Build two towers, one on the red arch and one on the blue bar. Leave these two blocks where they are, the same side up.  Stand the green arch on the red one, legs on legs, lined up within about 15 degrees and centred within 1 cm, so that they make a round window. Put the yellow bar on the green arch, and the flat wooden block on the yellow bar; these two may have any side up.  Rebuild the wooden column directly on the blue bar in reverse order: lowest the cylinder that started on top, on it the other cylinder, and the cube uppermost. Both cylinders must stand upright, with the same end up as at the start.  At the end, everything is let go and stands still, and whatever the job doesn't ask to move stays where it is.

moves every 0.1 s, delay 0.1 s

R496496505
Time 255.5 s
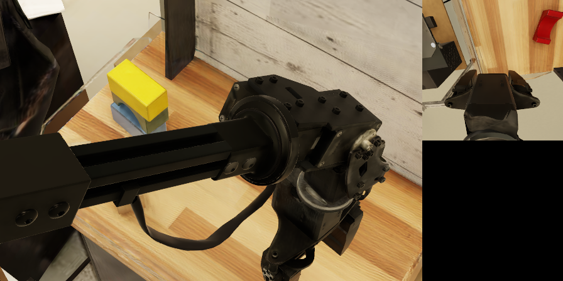C558 R522628300498599487426490433052

R492493511
R479491529502499500500
R468488546504500499500
R461488554505498500500
R460490554504498500500
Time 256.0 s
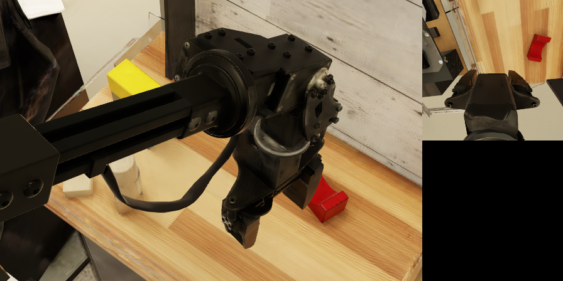C558 R512624311498599489425491434052

R460492553504498500500
R460493553504498500500
R459498552503499500500
R458502553503498500500
R464512545502498500500
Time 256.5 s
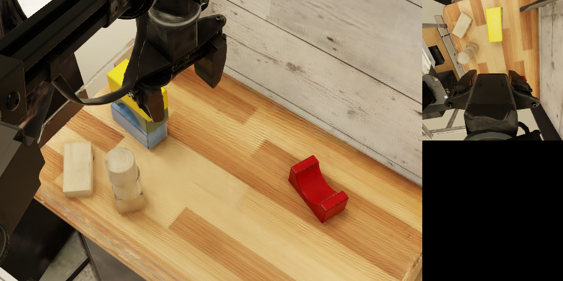C558 R493619338500600499425499434052

R469522537501498500500
R481530523
R490534511
R495526503
R497517500
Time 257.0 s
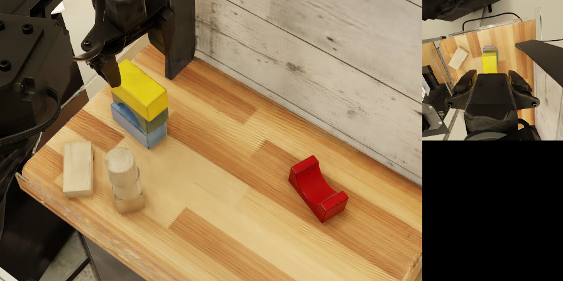C558 R483629351501600501426501432052

R497509501
R497505500
R497504500
R497504500
R497504500
R497504501
R498503501
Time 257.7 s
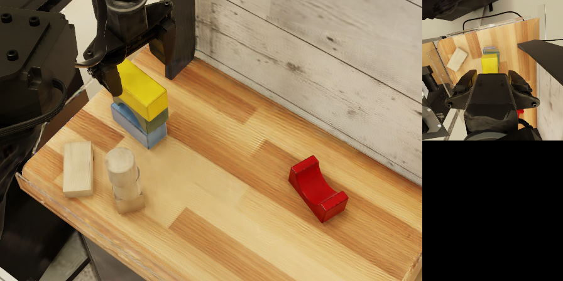C558 R483631351500600501426501433052

R499502500
hold
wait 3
R500505499501501501500
R500509498
R501517498
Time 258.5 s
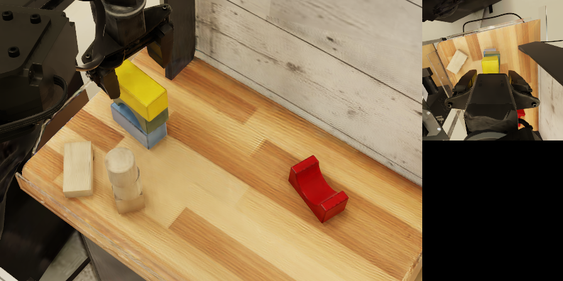C558 R483633351500600502426501433052

R501523499
R501520498
R501514498
R501507500500500500468
R501505499499500500468
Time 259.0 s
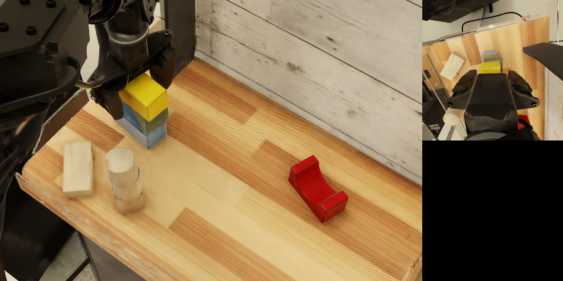C558 R483641351499600502425501434045

R500502499499499500481
R501501500500500500491
R501501500500500500491
R501501500500500500491
hold
R503493499
R504485498
R523478489500502500490
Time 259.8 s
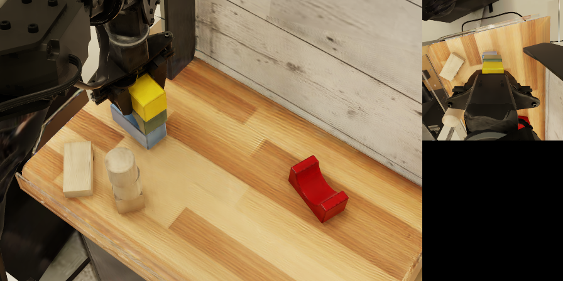C558 R483641351499600501425500434029

R542473480500504500490
R558473475502506499490
R562479471501507499490
R561484470500507500490
R562486469501507499490
